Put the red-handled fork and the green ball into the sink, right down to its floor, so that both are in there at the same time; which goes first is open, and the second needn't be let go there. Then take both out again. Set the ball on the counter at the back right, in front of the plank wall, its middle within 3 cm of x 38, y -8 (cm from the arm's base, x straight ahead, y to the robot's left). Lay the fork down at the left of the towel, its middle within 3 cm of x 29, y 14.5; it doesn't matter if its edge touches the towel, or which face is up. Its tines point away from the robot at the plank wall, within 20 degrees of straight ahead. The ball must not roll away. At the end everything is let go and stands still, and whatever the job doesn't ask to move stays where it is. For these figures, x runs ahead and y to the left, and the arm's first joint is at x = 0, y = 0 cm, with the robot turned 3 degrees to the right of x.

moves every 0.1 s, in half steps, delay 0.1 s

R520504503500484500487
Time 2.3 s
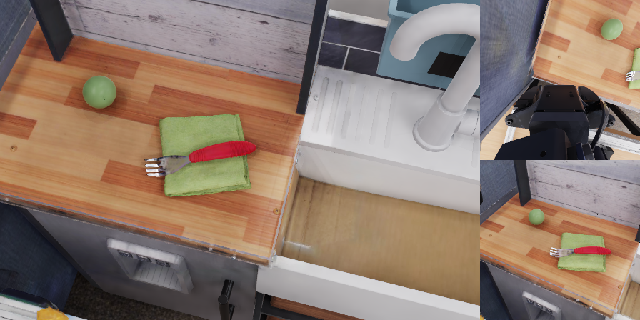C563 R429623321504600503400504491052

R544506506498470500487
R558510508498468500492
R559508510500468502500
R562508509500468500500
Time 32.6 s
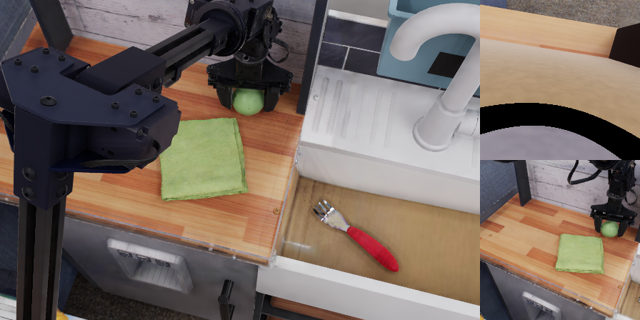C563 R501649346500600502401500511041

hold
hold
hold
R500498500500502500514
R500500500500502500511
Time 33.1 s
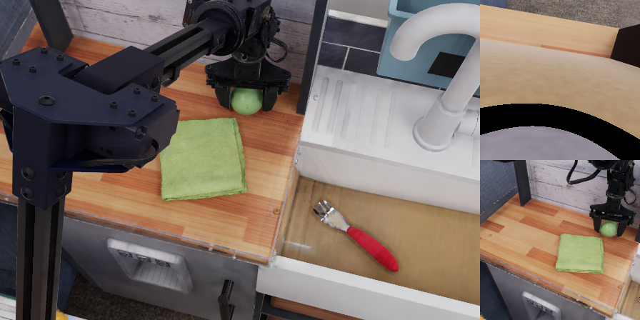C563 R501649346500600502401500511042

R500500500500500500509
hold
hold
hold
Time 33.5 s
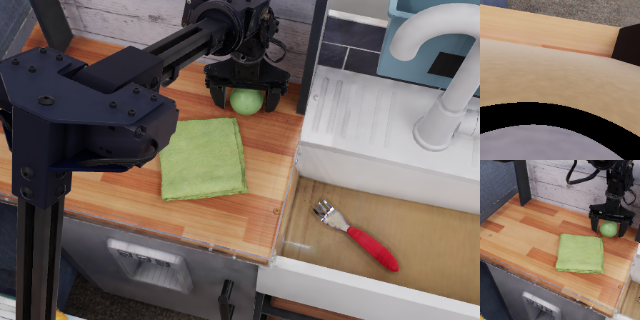C563 R501650346500600501401499511051

hold
R502474500
R502450499
R505440487500494500500
R511436478502490499500
R517458457502482499500
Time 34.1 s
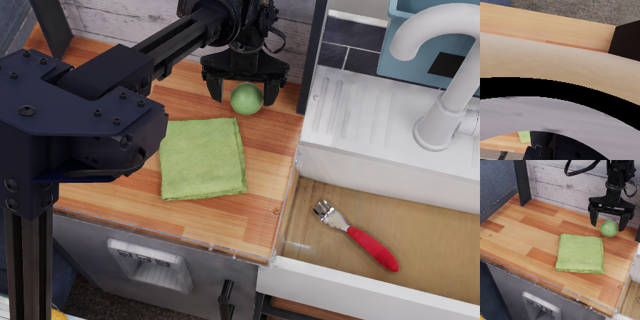C563 R500642345499600500400499509051

R522480435500478498500
R527492428500478500500
R532494434502478499500
R541494440502478499500
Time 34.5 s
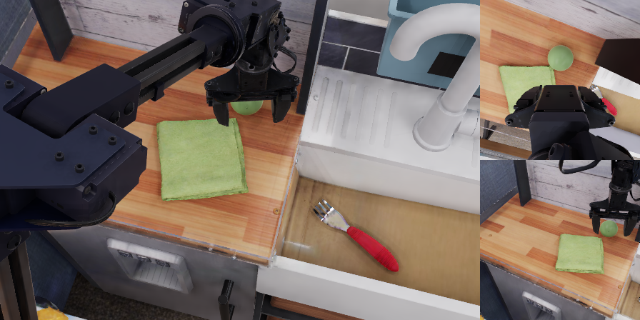C563 R502639333499600499400499490051

R549496442502478500500
R558496448502480499500
R563496453502480499500
R565496460502478499500
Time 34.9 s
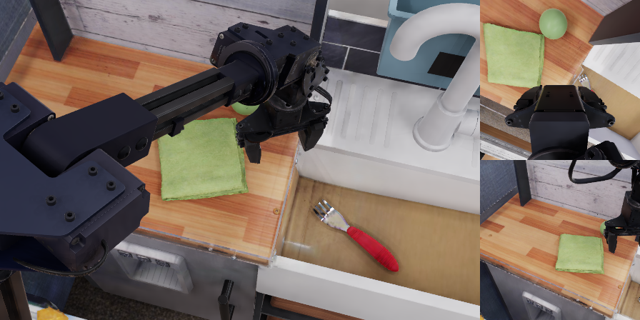C563 R511638323499600500404499471051

R567500462502478500500
R570502465502480499500
R570508465500480500500
R568518467500478502500
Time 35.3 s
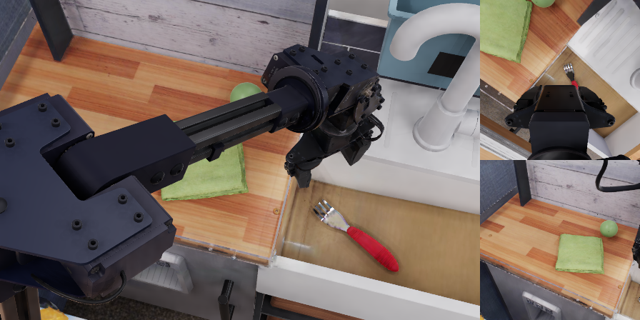C563 R524638316501600502411502454051

R566524466500478502500
R557538468500480502500
R552546471500480502500
R545556476500478500500
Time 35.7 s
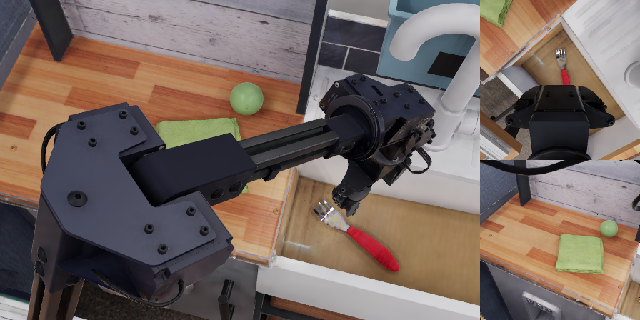C563 R535643311499600501421500439051

R540562481500478500500
R528568484500484500500
R522568487500490500500
R513542491
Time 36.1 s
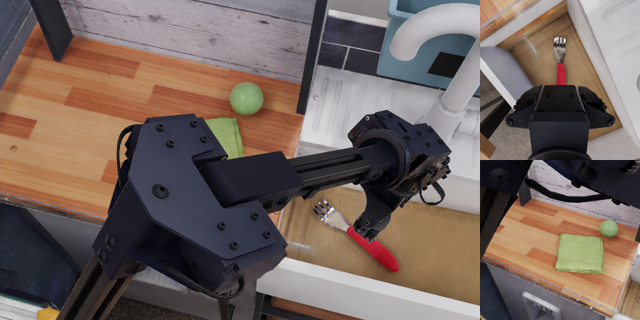C563 R541655308499600501431500428051

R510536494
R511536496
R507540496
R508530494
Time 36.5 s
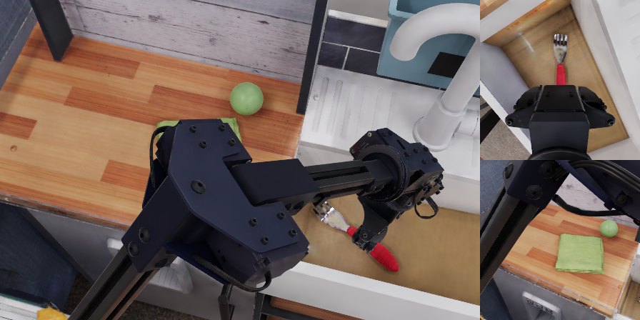C563 R541663308499600500432499427051

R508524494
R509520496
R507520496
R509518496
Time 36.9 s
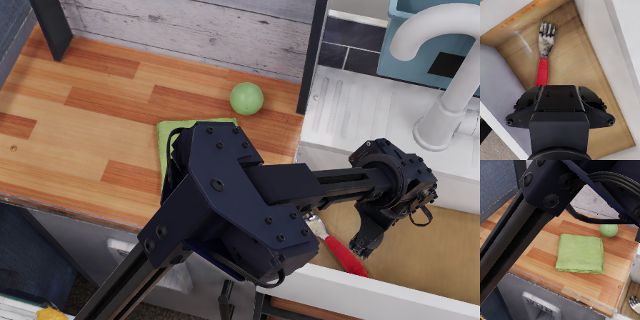C563 R541667307498600500432499427051

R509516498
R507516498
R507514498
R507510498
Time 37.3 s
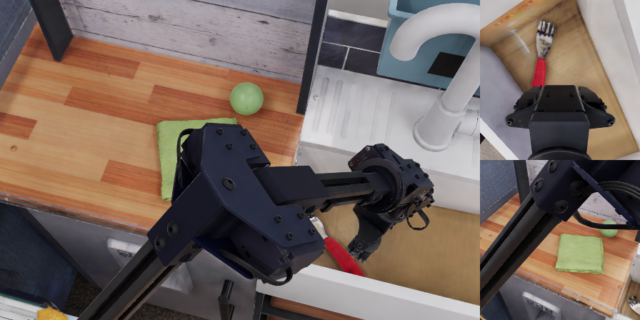C563 R541670307498600500432499427051

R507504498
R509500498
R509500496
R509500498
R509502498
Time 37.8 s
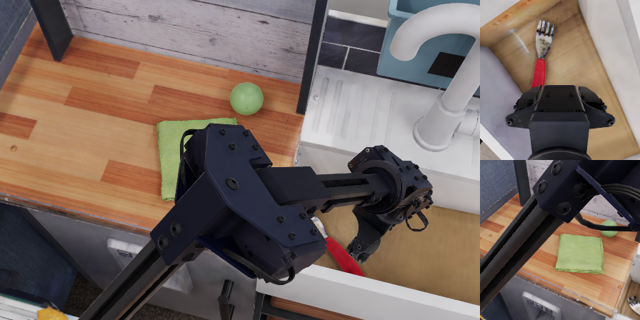C563 R541671307498600500432499427051

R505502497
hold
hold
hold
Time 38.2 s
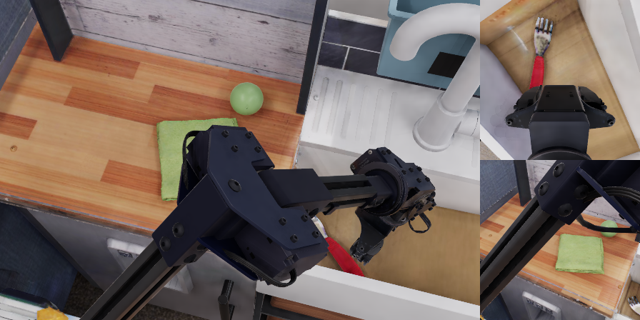C563 R542671307499600500432500427051

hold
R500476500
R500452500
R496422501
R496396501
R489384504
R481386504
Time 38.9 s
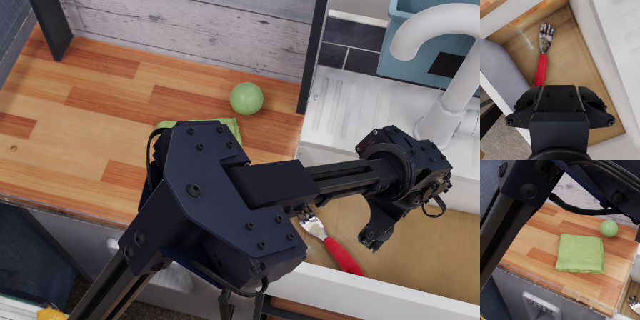C563 R542656307499600501432500427051

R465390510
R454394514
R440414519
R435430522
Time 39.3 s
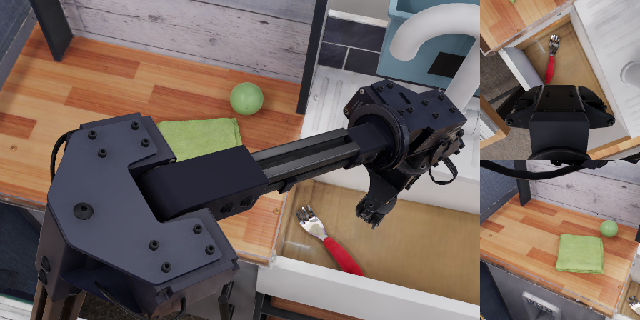C563 R537636308500600501431501427051

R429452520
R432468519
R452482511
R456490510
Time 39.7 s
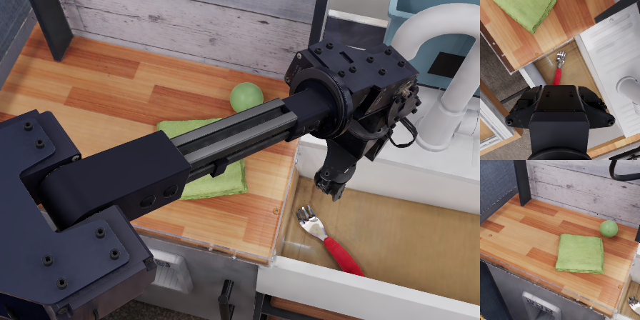C563 R526628311500600502432501427051

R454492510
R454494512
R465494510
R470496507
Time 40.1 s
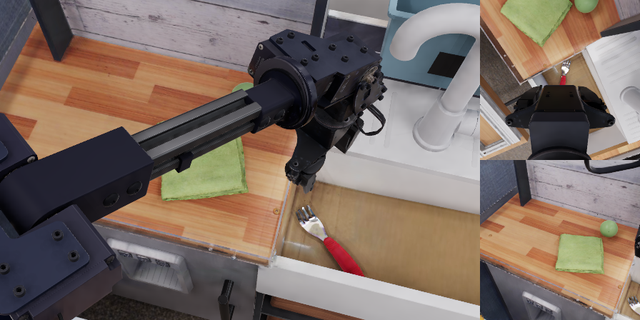C563 R519627313499600501432500427051

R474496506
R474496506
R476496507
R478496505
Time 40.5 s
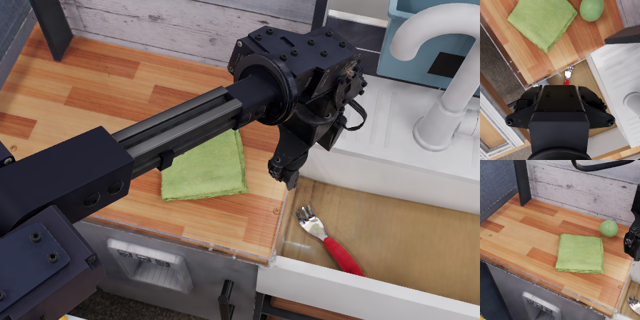C563 R515627313498600500432499427051

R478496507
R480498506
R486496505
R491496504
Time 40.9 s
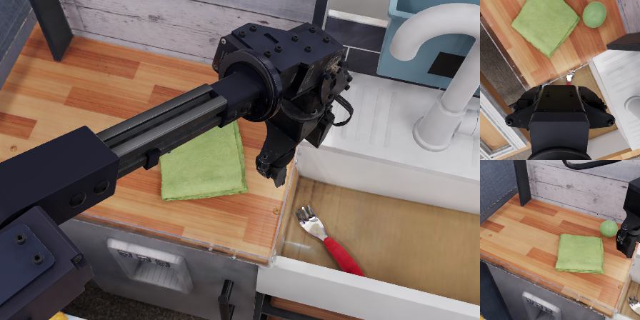C563 R512627314498600500432499427051

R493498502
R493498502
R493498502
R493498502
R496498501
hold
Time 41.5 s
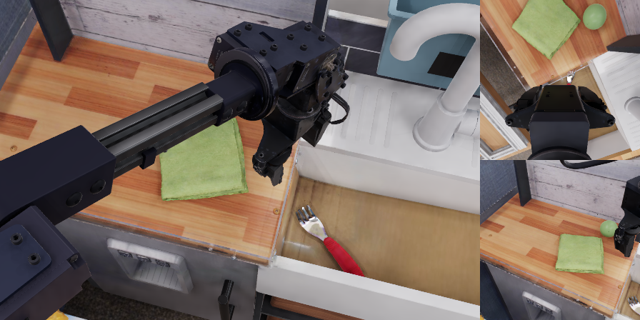C563 R512627315499600500432499427051

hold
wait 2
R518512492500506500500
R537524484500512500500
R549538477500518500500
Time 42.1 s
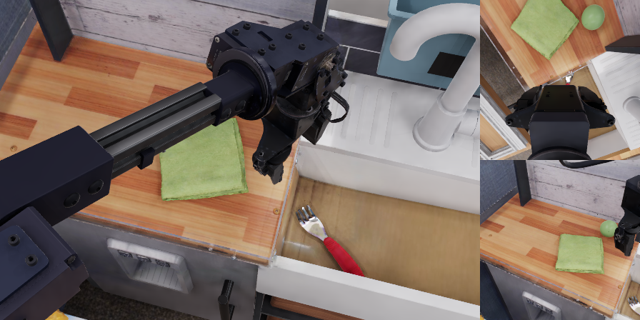C563 R513627315500600501431501427051

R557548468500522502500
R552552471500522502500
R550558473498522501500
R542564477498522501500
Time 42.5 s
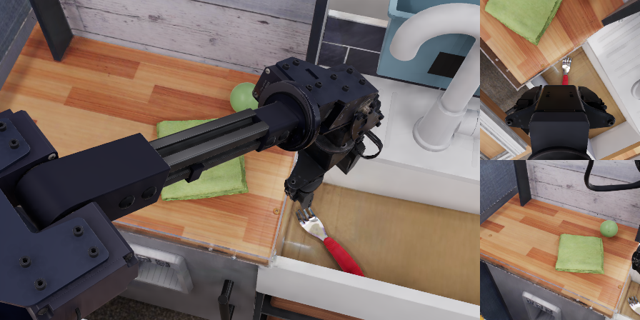C563 R521636310500600501423501436051

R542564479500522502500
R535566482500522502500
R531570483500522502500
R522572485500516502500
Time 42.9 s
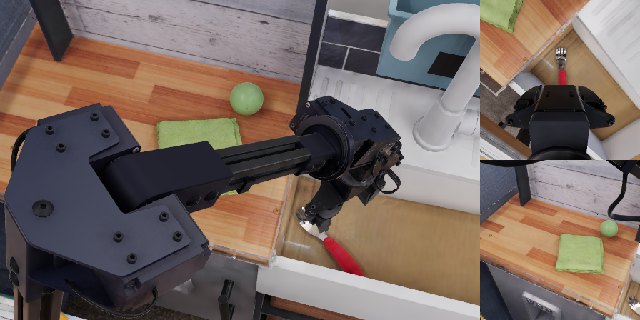C563 R528648308500600501415501448051

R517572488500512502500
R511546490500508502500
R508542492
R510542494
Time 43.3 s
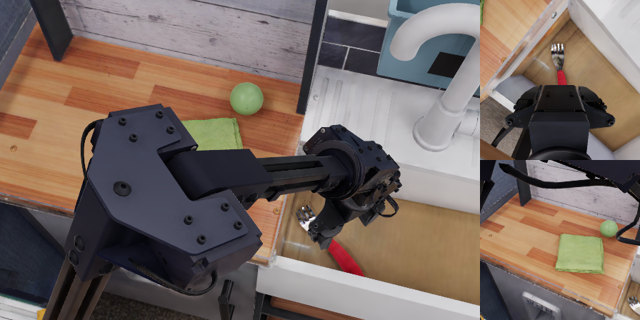C563 R530659307500600501412500452051

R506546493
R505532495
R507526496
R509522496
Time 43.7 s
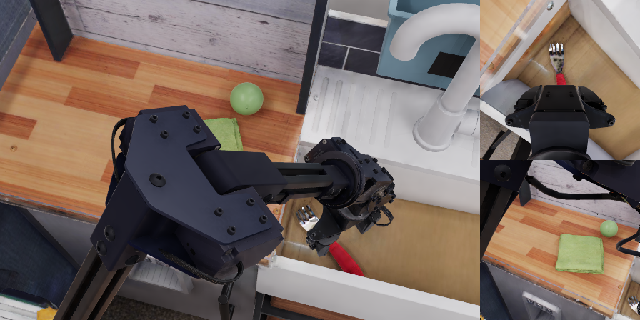C563 R530665307500600501412500453051

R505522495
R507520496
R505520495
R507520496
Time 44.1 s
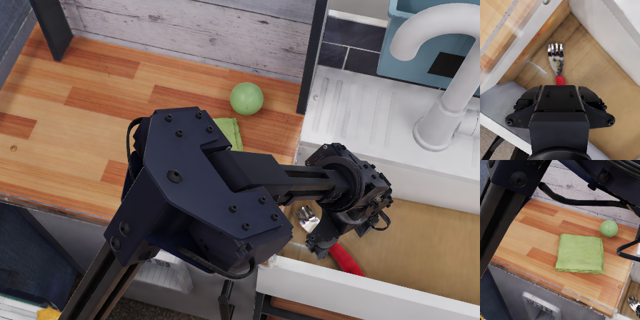C563 R530669307500600501412500453051

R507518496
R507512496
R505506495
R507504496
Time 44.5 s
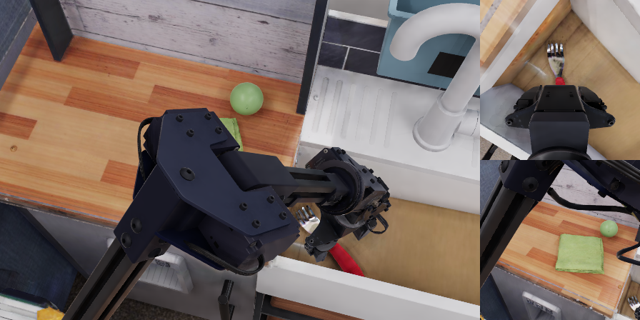C563 R530671307499600500412500453051

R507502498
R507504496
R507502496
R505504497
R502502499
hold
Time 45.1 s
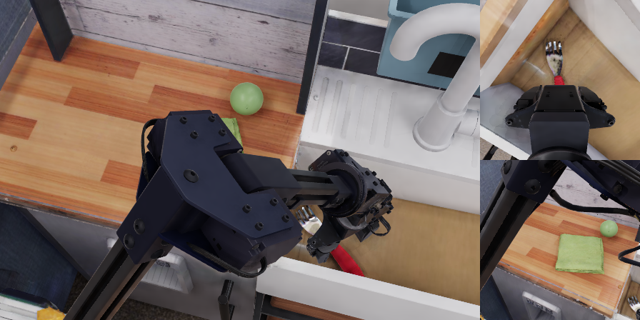C563 R531671306499600501411500454051

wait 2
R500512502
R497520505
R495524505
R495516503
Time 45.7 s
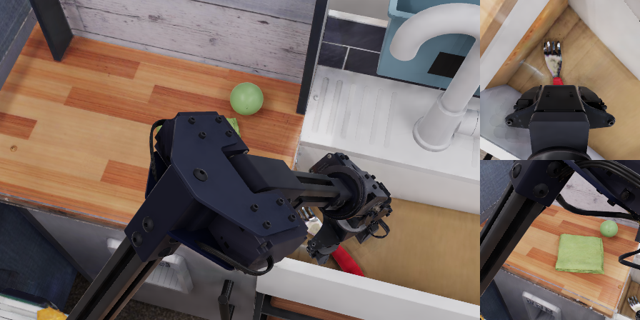C563 R531674306500600501411500454051

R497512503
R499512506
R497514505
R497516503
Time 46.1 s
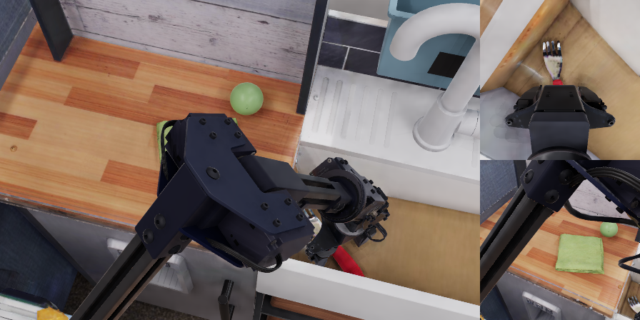C563 R531677306500600501411500455051

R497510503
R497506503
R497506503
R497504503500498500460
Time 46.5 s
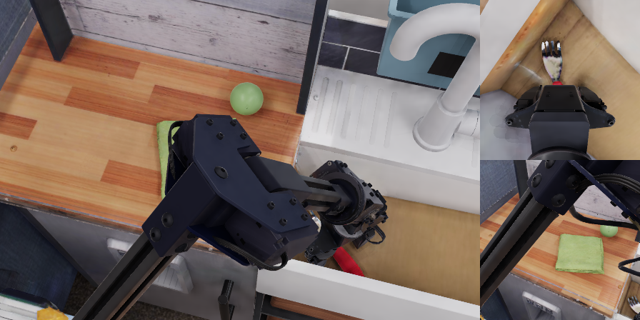C563 R531678306500600501411500455051

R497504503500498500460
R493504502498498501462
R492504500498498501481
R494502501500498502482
